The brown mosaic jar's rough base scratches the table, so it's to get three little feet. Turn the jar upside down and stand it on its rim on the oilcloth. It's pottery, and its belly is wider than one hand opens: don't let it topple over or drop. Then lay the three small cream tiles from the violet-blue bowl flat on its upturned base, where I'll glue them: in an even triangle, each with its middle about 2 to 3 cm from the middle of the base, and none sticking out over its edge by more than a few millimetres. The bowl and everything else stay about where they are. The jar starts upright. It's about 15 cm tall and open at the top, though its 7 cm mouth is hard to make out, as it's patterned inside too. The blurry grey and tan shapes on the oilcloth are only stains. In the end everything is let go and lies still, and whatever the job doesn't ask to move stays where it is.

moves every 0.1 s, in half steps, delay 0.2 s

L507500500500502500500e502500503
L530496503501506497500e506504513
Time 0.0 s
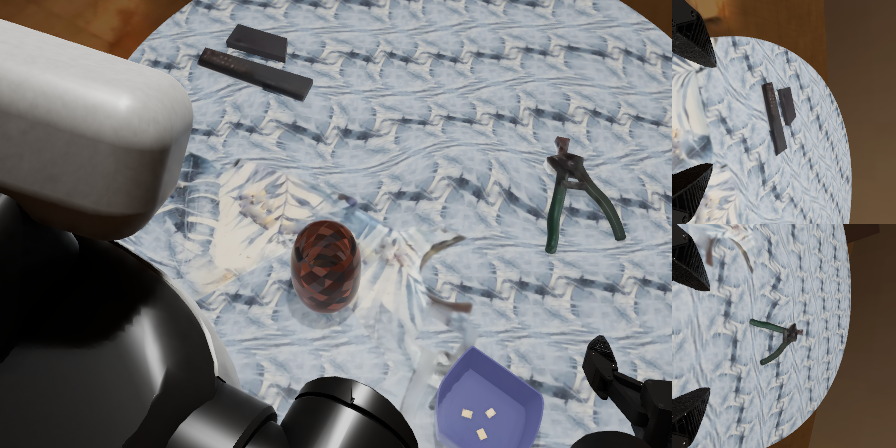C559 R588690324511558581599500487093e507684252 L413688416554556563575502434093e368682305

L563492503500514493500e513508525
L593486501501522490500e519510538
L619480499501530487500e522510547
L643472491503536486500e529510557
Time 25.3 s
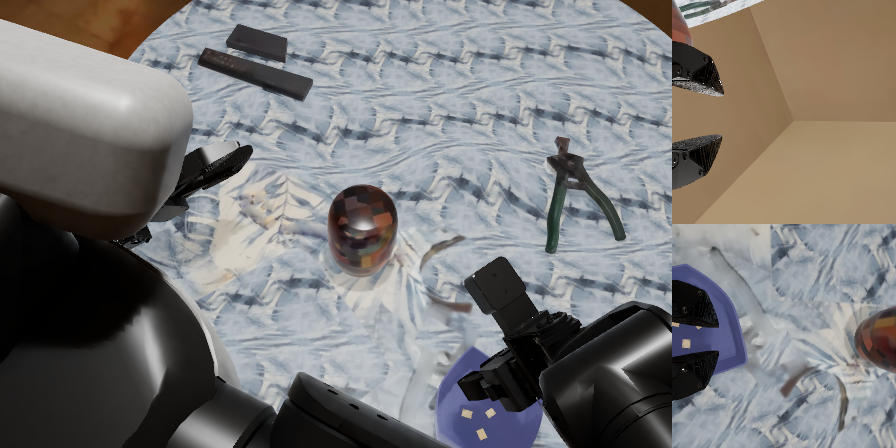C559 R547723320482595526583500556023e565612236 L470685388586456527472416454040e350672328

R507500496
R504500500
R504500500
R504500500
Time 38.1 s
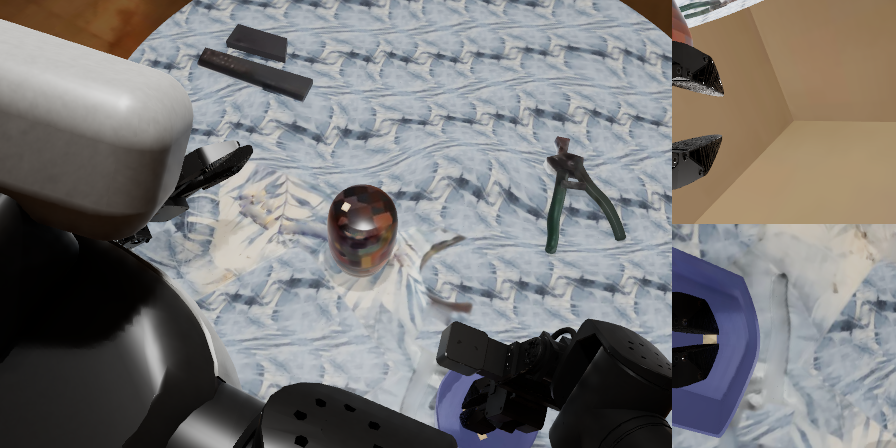C559 R543739313472596508529501596008e566620241 L470685388586456527472416454040e350672328

R504390510
R501388509
R503434508
R503478508
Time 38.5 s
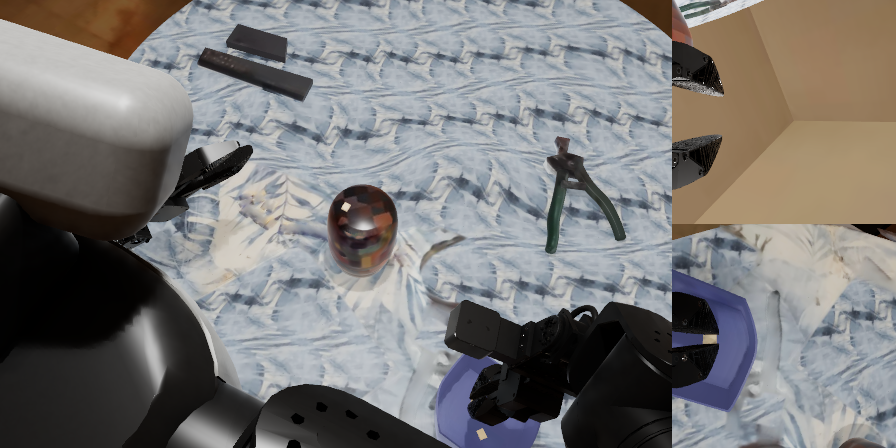C559 R543721312472596507529502596008e564614235 L470685388586456527472416454040e350672328

hold
hold
R500500507e502502503
R501500528e509512522
R501502558502498499500e518522548
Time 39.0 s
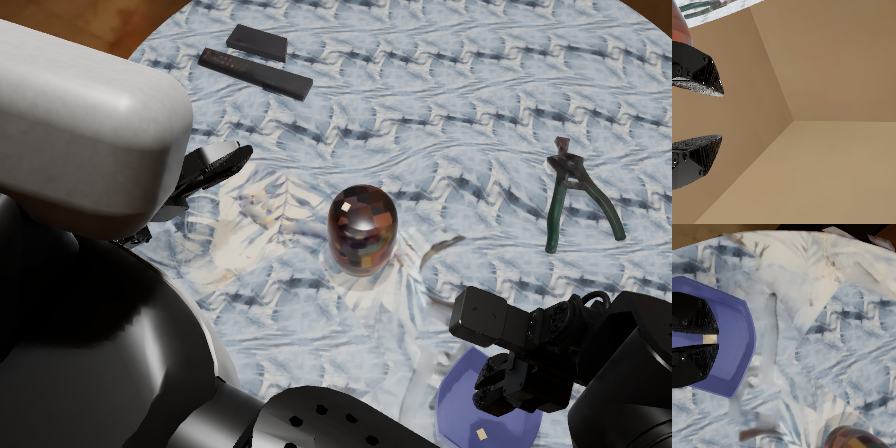C559 R544715313472596508529500596008e563612233 L470685388586456527472416454040e350672328

R500500587502496496500e524532572
R494492612502494496500e525538597
R481484632502494496500e521540617
R467476643502494496500e512538629
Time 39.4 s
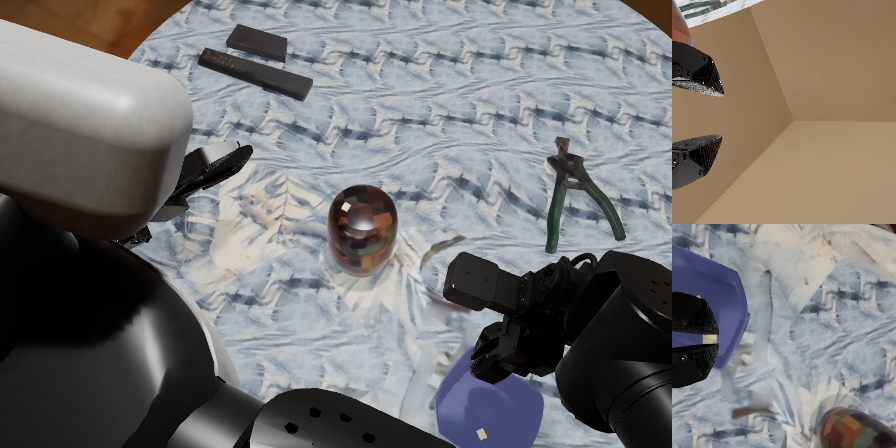C559 R543716326473596507527500596008e567617244 L470685388586456527472416454040e350672328

R447466649503494501500e500532637
R433456646e488524639
R422450636503496501500e476516635
R413448621502494503500e467510624
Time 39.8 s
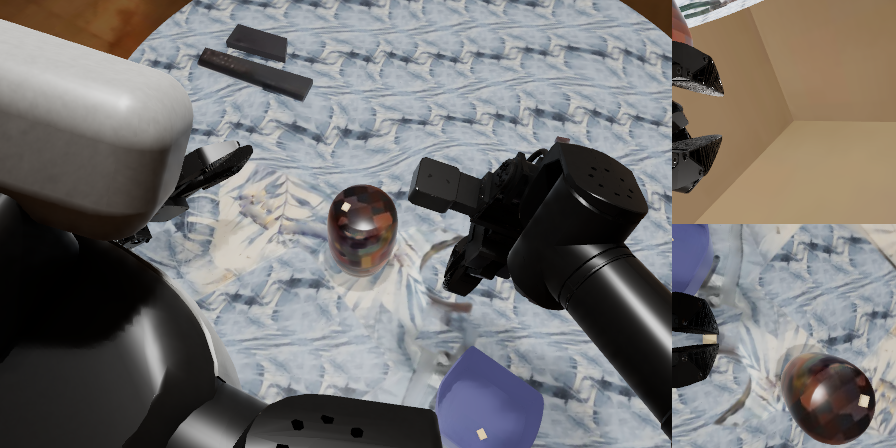C559 R535711354474596507524500597008e568624269 L470685388586456527472416454040e350672328

R413450599e462504609
R421454577499498503500e463500589
R435464555e469498567
R463478535e481498538
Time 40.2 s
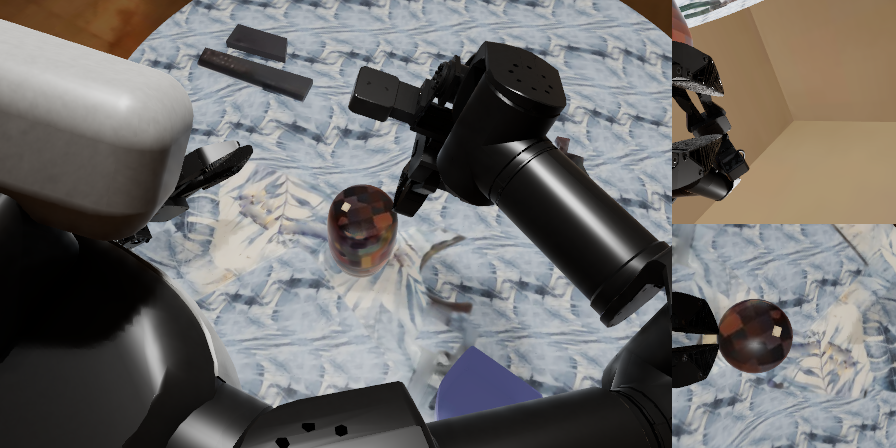C559 R520702374473596507522499598008e563626292 L470685388586456527472416454040e350672328

R487490513e492500514
R498498504
R501500502
hold
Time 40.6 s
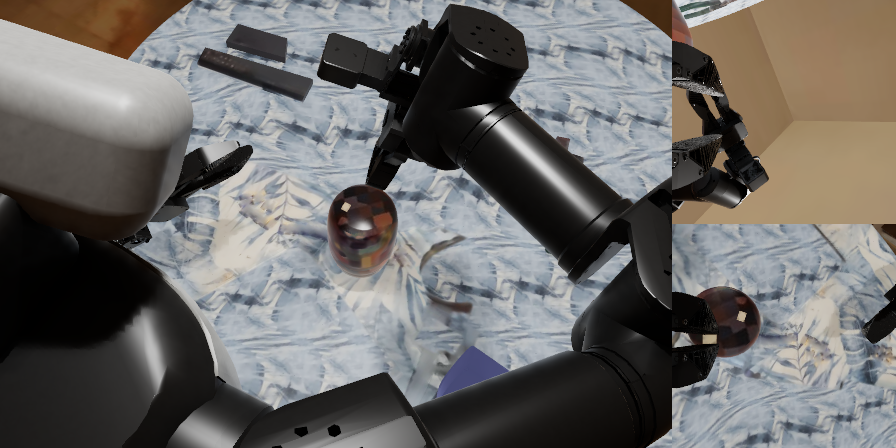C559 R511697382472596506521500598008e558626301 L470685388586456527472416454040e350672328

hold
R498520501
R496540500
R496540498
R498532497
R500518500
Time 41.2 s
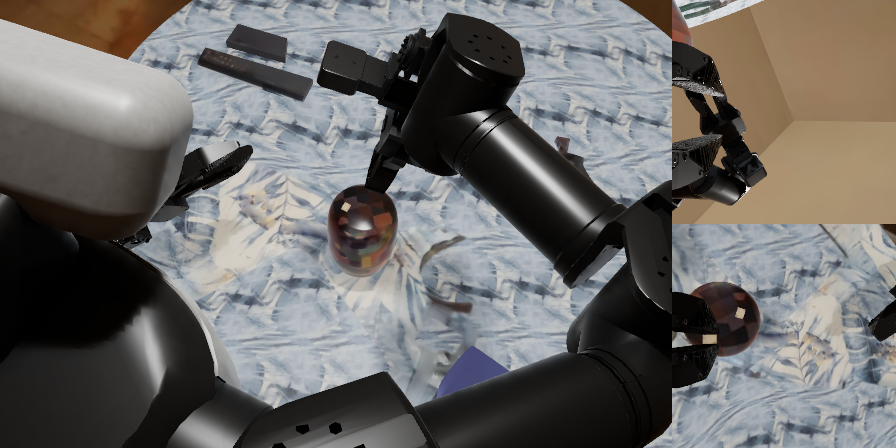C559 R511700382472596506521499598008e558628301 L470685388586456527472416454040e350672328

R500510500
R501504502501500502515
R500504500501500502515
R502502499500500500511
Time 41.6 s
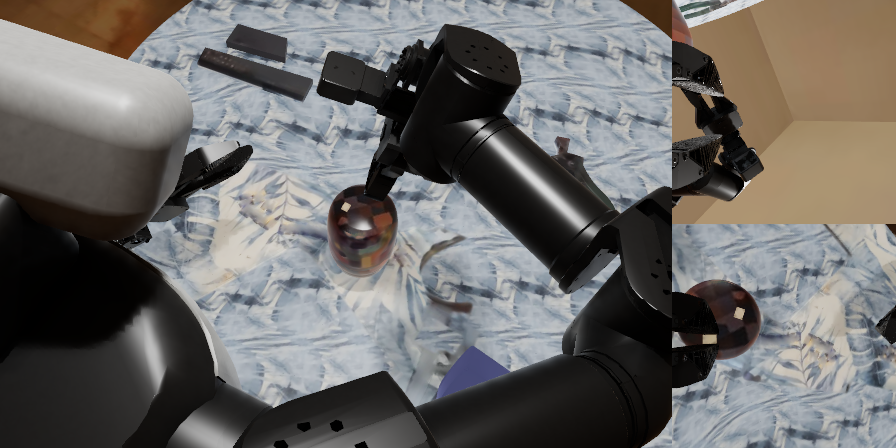C559 R510704382472596506521500598008e557629301 L470685388586456527472416454040e350672328

hold
hold
hold
hold
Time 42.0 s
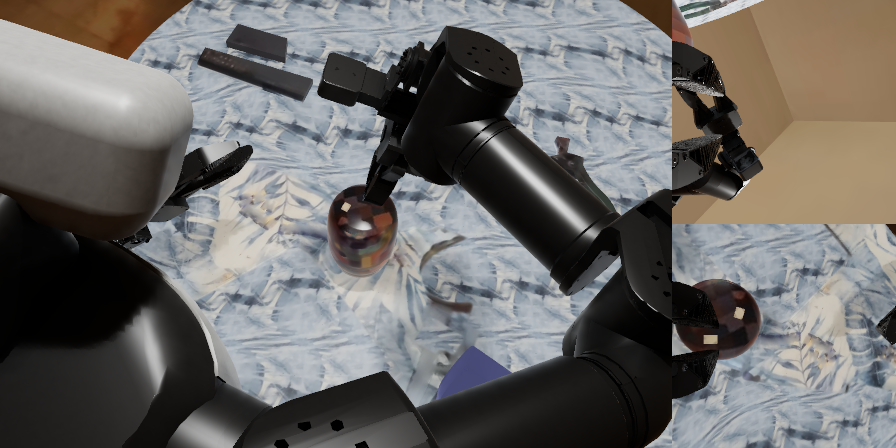C559 R510705382472596506521500598021e558629301 L470685388586456527472416454040e350672328

R500494500
R500488500
R498454501
R498424501
R499442506
R499480503
hold
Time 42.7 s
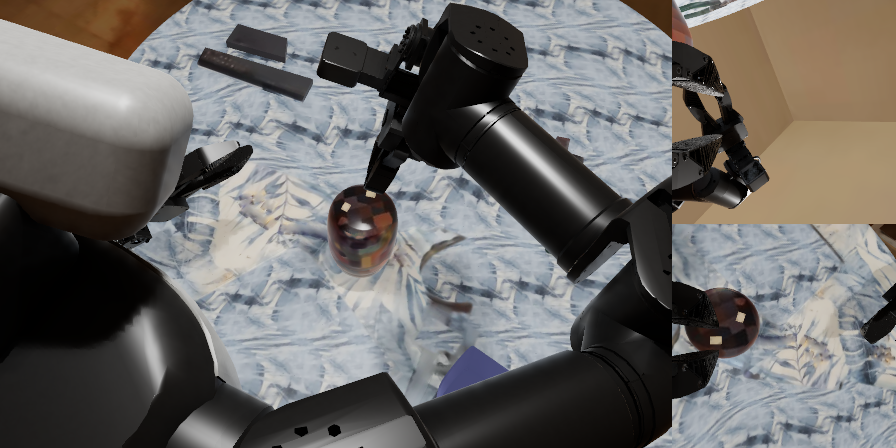C559 R510696382472596506521500598021e558626301 L470685388586456527472416454040e350672328

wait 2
R502502496e502500496
R512508493500496500500e507502489
R526516489504494500500e511506476
R541526482505494497500e517508463
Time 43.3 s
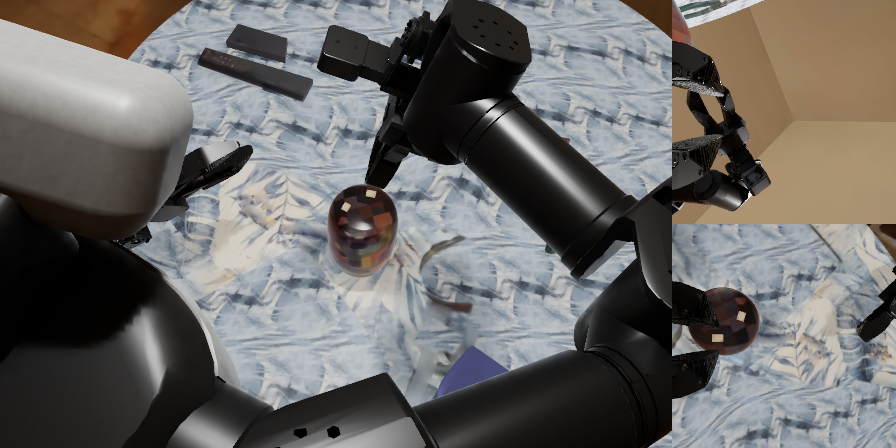C559 R511694382472596506520499598021e559625300 L470685388586456527472416454040e350672328

R550534474505490497500e521510454
R555540463505486497500e522510444
R564546451505486497500e523508434
R565550438505484497500e523506427
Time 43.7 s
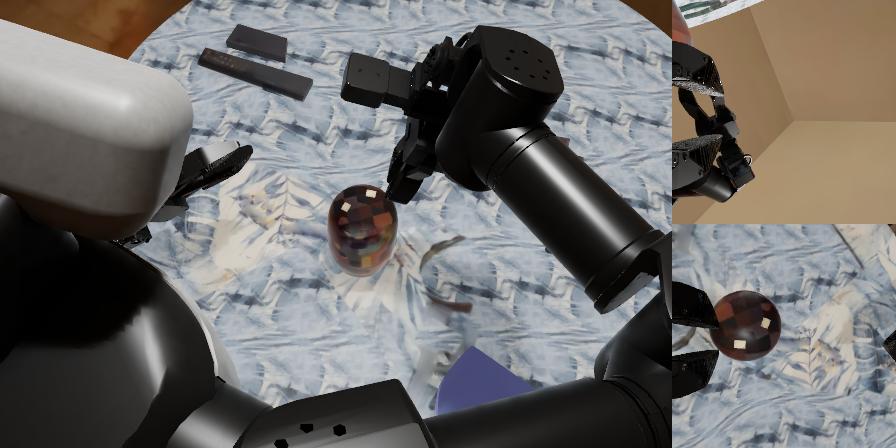C559 R519699378472596508512495599021e562626292 L470685388586456527472416454040e350672328

R566552424502482496500e520502422
R563552409500482496500e516500419
R559550397500480496500e514496416
R552548387498478497500e508492415
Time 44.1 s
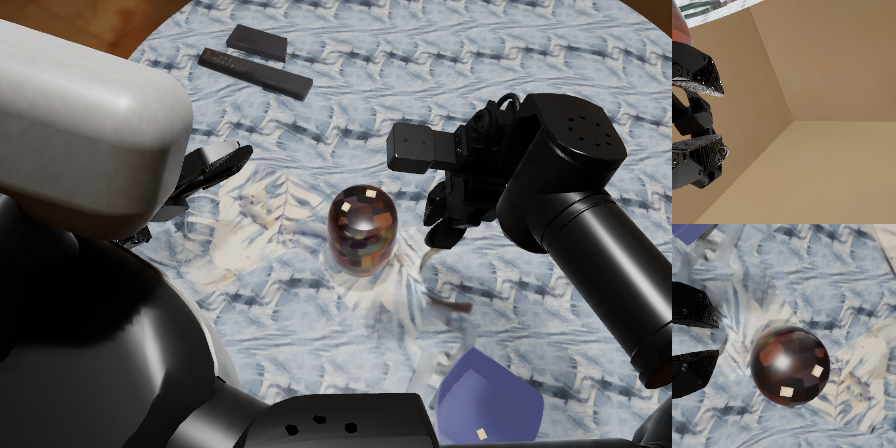C559 R532709365474596508499491600021e567627277 L470685388586456527472416454040e350672328

R545544380494478499500e504488420
R538538375493478500500e501484422
R532532374494480501500e498480426
R524526376494480501500e494478430
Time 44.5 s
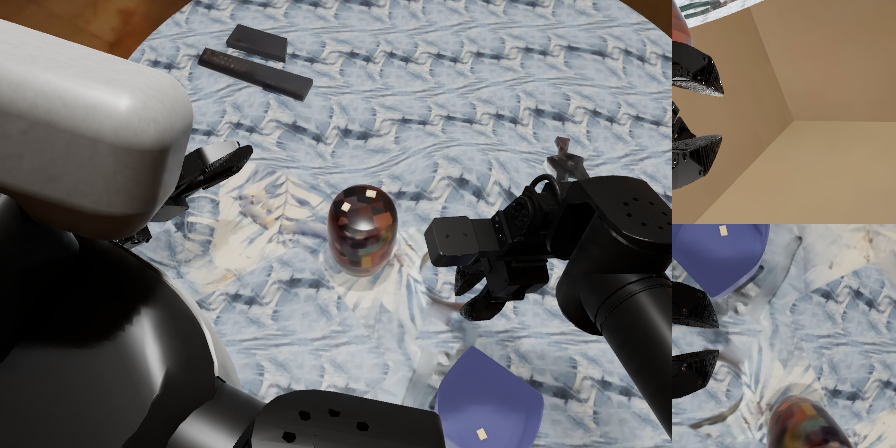C559 R542717341475597502481493598021e568625260 L470685388586456527472416454040e350672328

R520520384491482501500e494480440
R509514398492486503500e491480451
R506508416493488504500e492482460
R505504436495490503500e495488473
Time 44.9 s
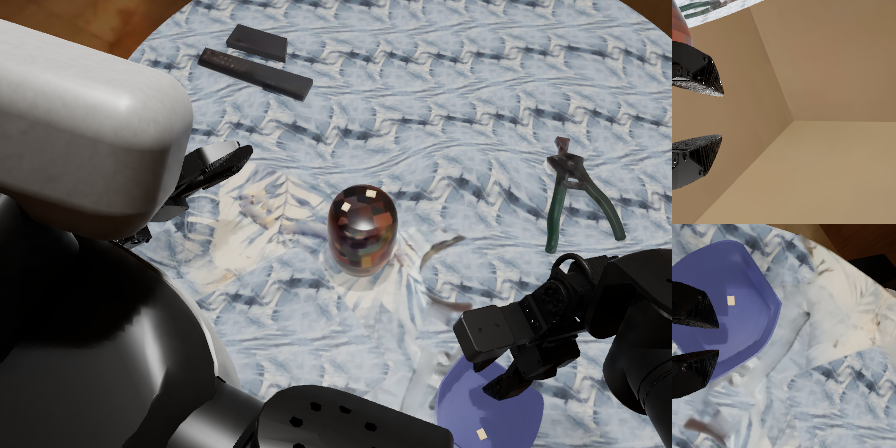C559 R547722317474596493467498595021e567621247 L470685388586456527472416454040e350672328

R506504464e497492483
R503502486e499496494
hold
hold
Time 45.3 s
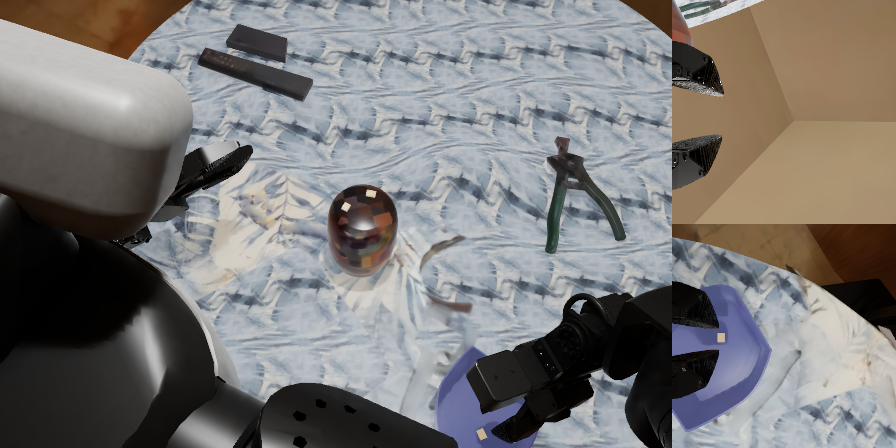C559 R548723306473596489463500593021e566618242 L470685388586456527472416454040e350672328

hold
hold
R500528500
R500556500
R499570494
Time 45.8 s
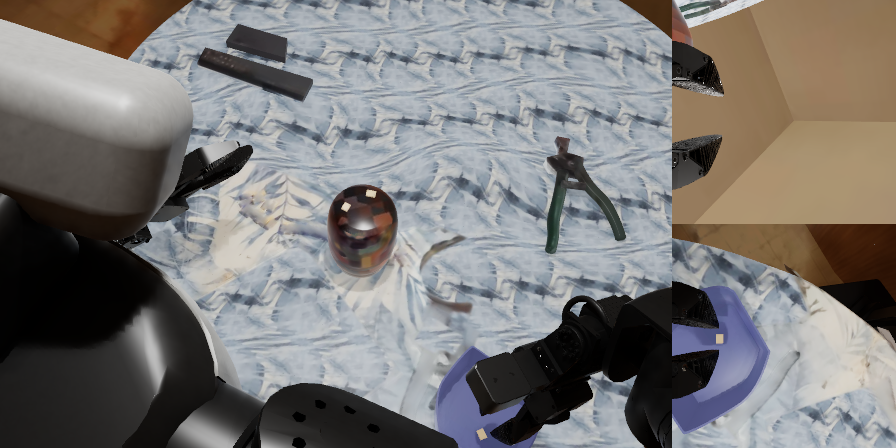C559 R548723306473596489462500593021e566618241 L470685388586456527472416454040e350672328

R499570494497502499500
R499552494
R499534494
R502518499
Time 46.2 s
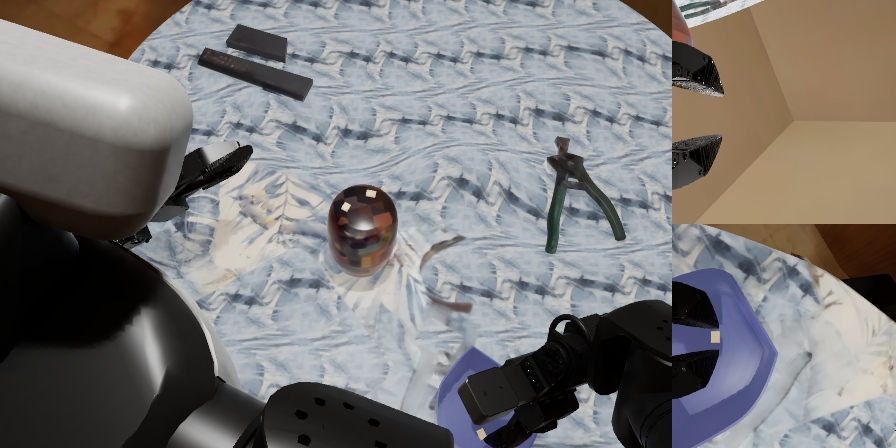C559 R548736306473596490463499593021e567623246 L470685388586456527472416454040e350672328

R501510497
R501506497498500501485
R501504497498500501485
R500502500500500500490
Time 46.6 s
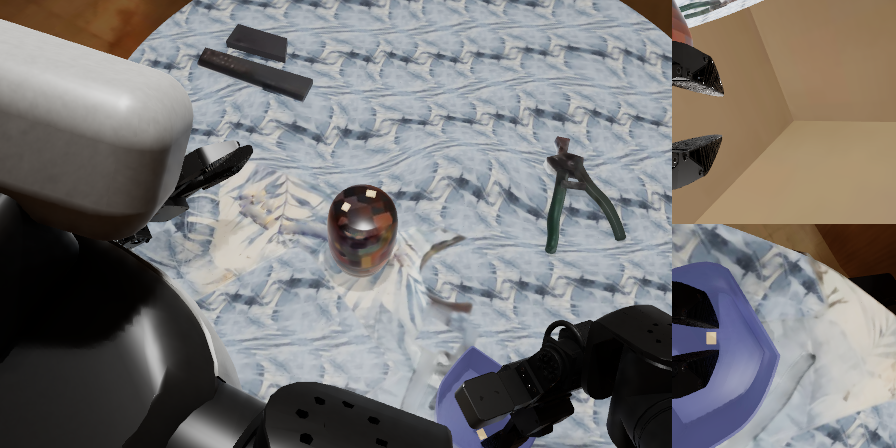C559 R548739306473596490463500593021e567625248 L470685388586456527472416454040e350672328

hold
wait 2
R501492497
R501482497
R500440500
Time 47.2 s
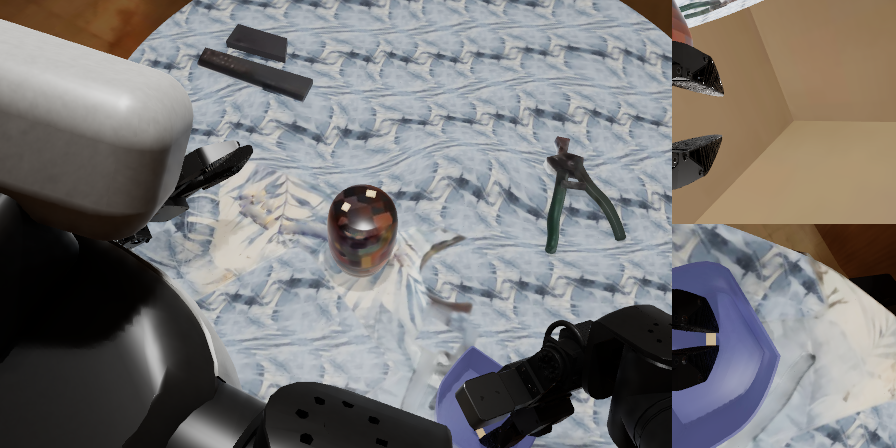C559 R548740306473596489463500593012e567625248 L470685388586456527472416454040e350672328

R500402507
R503388512
R501388509
R503432508
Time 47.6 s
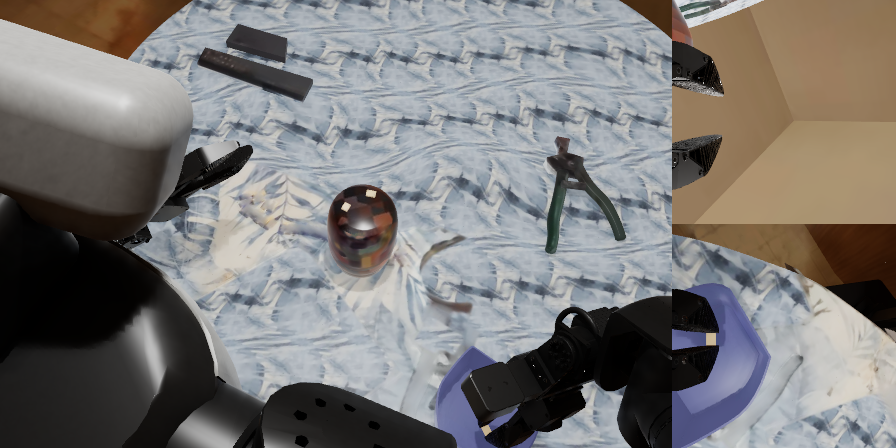C559 R548726304473596488463501593012e566620243 L470685388586456527472416454040e350672328

R503478508
hold
hold
hold
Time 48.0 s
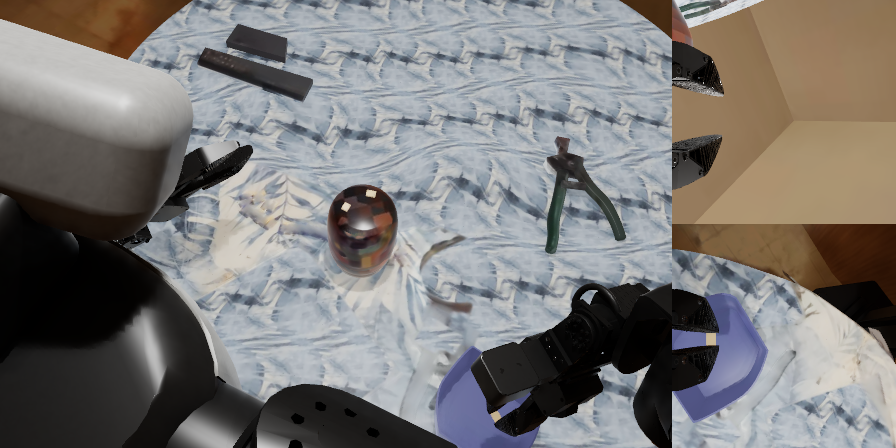C559 R548716305473596489463500593012e566615238 L470685388586456527472416454040e350672328

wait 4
R497498511e503504508
R491500543501502502490e508514528
R482498584503502501490e514526557
R473494618504502500490e516534582
R457486642506502501490e513534605
R441476655e506530623
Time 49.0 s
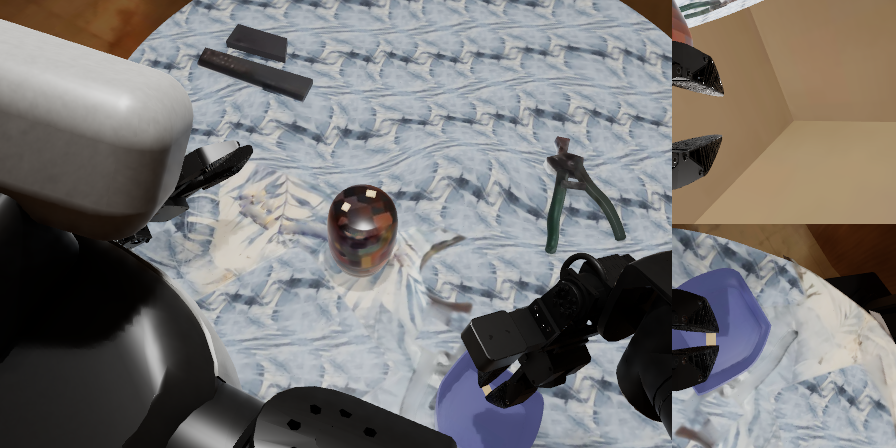C559 R546715314473596490464500593012e567618244 L470685388586456527472416454040e350672328

R428466656e496524634
R413458648e486514636
R408452633500500500490e475504631
R409452611e470496618
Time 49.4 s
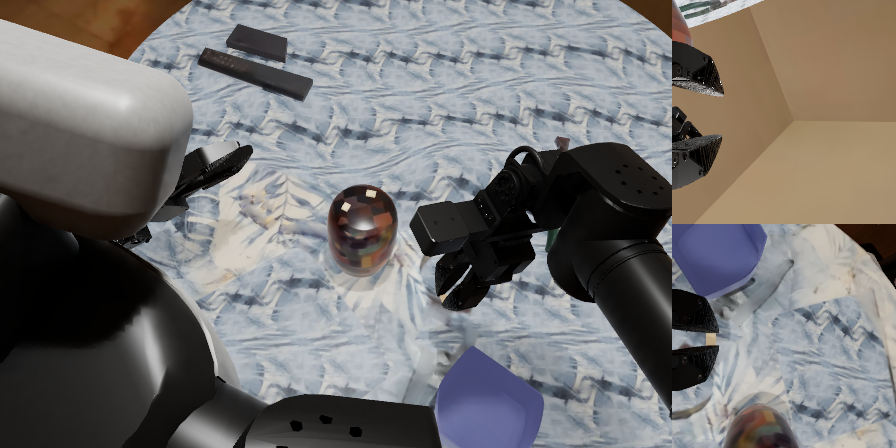C559 R532710347472596492465498594012e568625272 L470685388586456527472416454040e350672328

R419456586497498499490e467490598
R435464559e469490576
R461478536e481492545
R485492514e491496520
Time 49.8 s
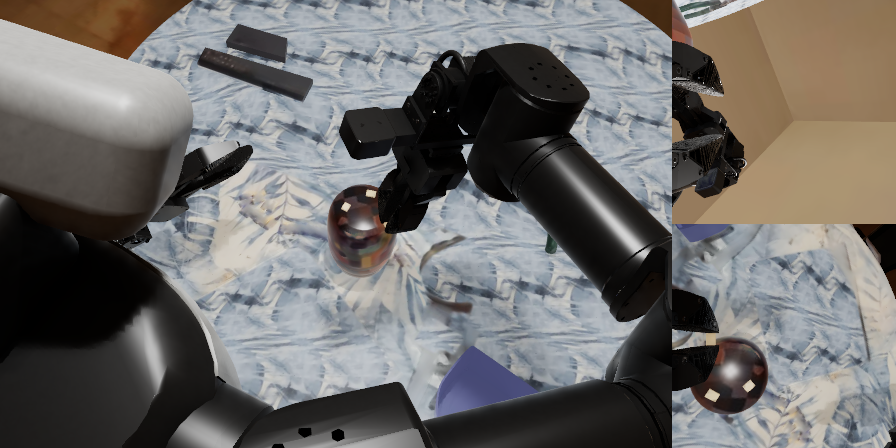C559 R514701368472595490465499594012e562624293 L470685388586456527472416454040e350672328

hold
hold
hold
hold
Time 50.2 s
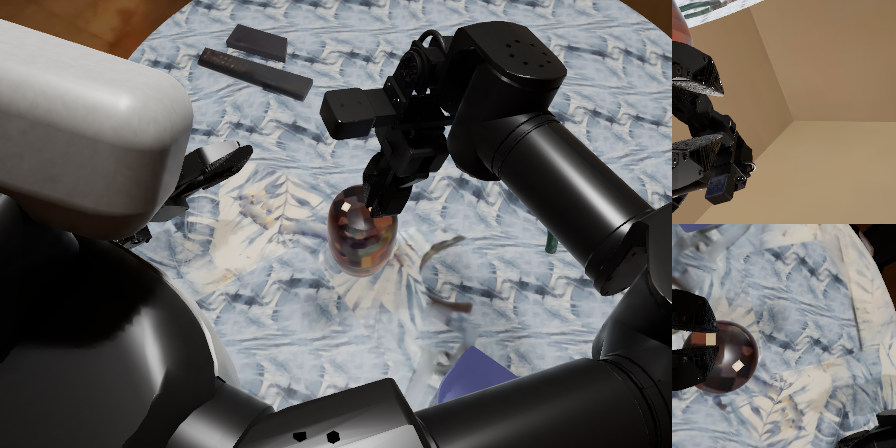C559 R511699371472596490464499593012e561623298 L470685388586456527472416454040e350672328

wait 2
R500514500
R498526501
R499532498
R499528498
R499518498
R499510498
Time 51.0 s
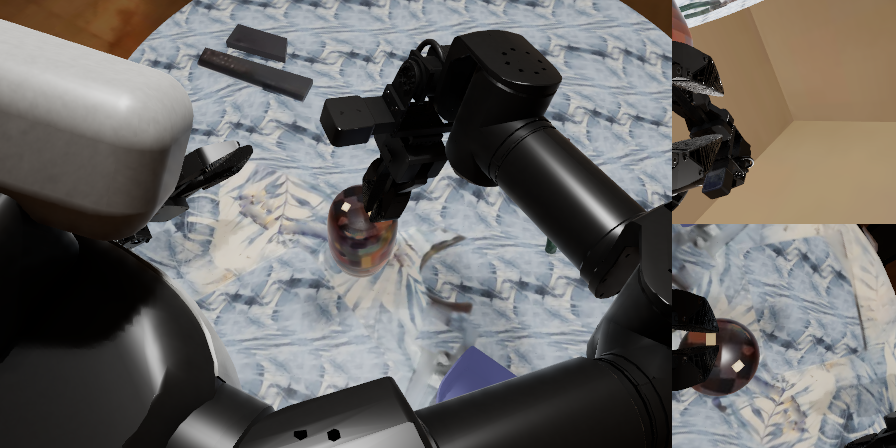C559 R511703371472596490465499594012e560625298 L470685388586456527472416454040e350672328

R500506500499500498514
R500504500499500498512
R499502498500500500509
hold
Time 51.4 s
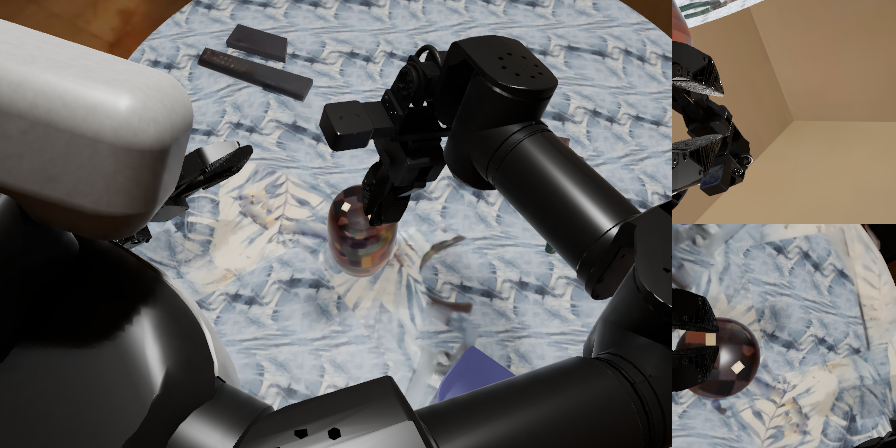C559 R511705371473596490465500594016e560625299 L470685388586456527472416454040e350672328

hold
hold
hold
R500494500
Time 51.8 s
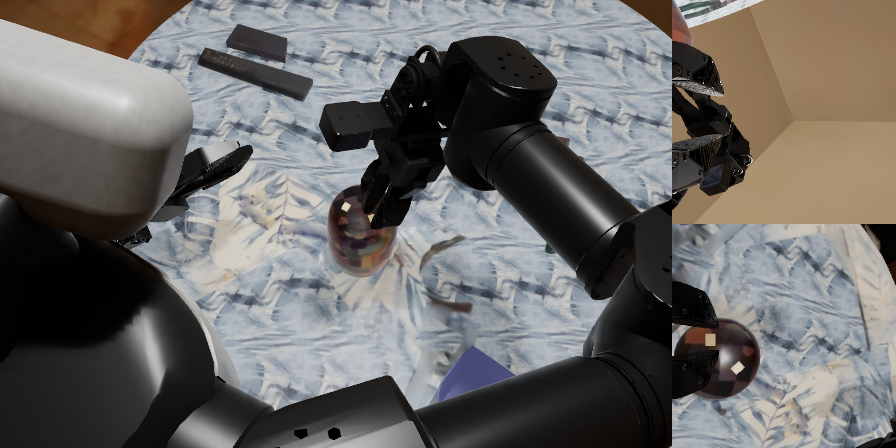C559 R511705371473596490465500594022e560625299 L470685388586456527472416454040e350672328

R500488500
R500474500
R501462502
R501472502
R501488502
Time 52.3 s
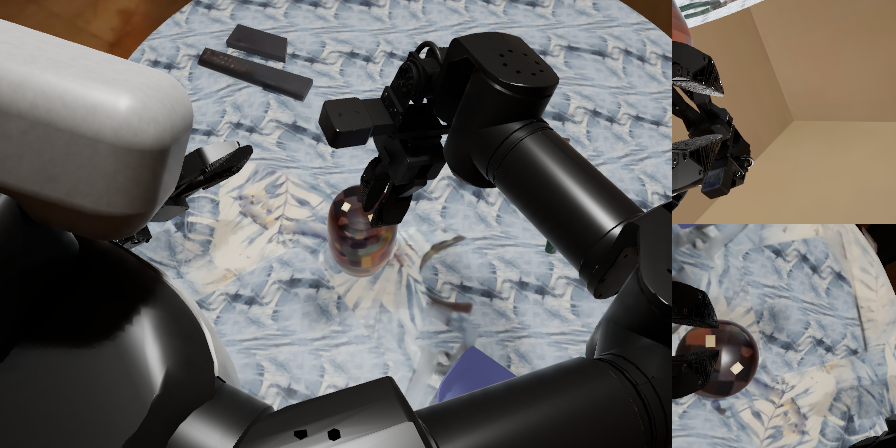C559 R511702370472596490465500594022e560625298 L470685388586456527472416454040e350672328

hold
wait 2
R518488479e512490481
R551468431e537474427
R572454392e548462385
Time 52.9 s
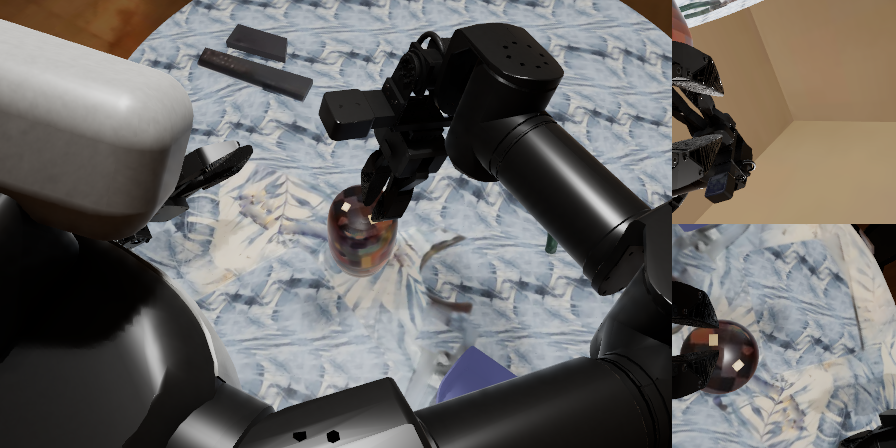C559 R511700371472596490465500594022e560624298 L470685388586456527472416454040e350672328

R554462405e535468401
R519482455e512486455
R500496488
hold
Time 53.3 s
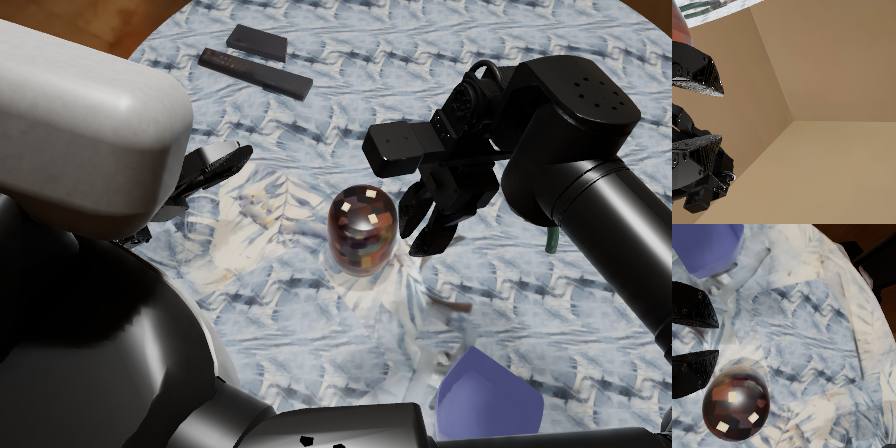C559 R522692354472596490466500594022e568618280 L470685388586456527472416454040e350672328

hold
hold
hold
hold
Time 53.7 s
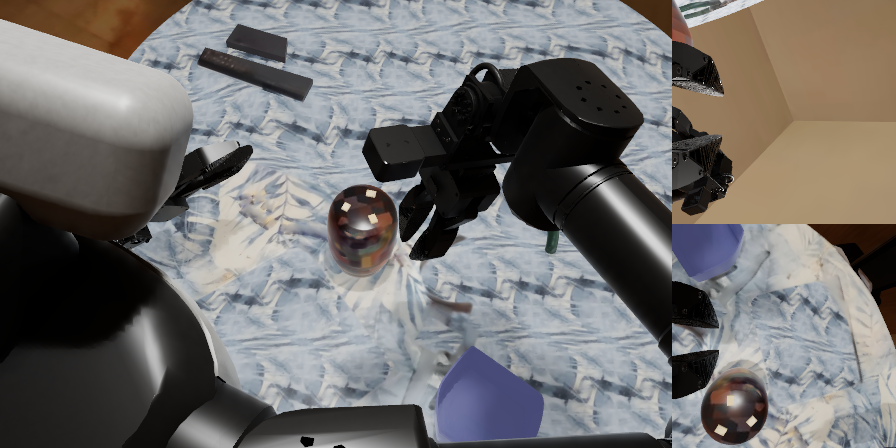C559 R522692353473596490465500594022e568617279 L470685388586456527472416454040e350672328

hold
hold
hold
hold
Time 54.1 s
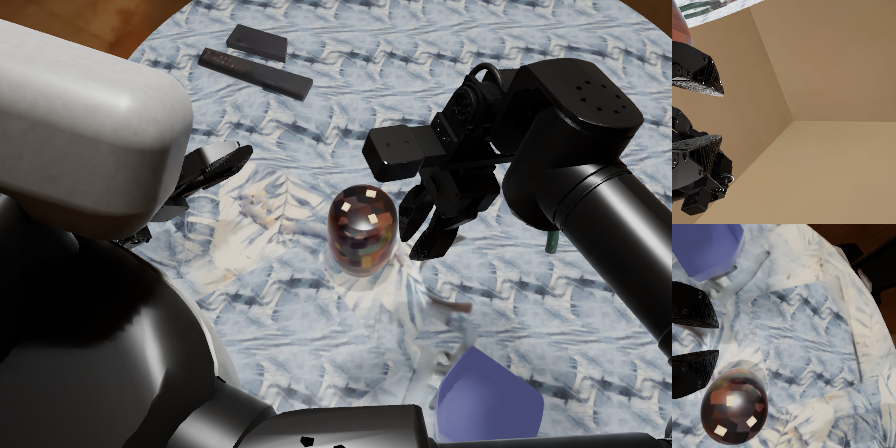C559 R522692353473596490465500594022e568617279 L470685388586456527472416454040e350672328

hold
hold
hold
hold
